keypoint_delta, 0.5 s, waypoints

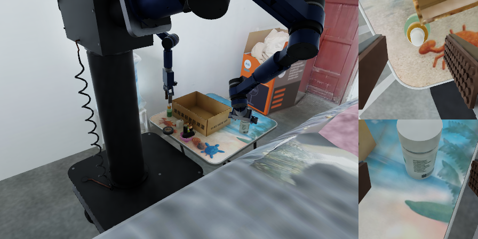R 325 668 1066, 29 67 69, 92 1 -40, 73. L -64 670 1306, -1 100 -1, 36 0 -93, 44. Camera 786, 0 53 85, 100 0 0

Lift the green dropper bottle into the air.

R500500500496500502504500499 L505534501499500494498501503
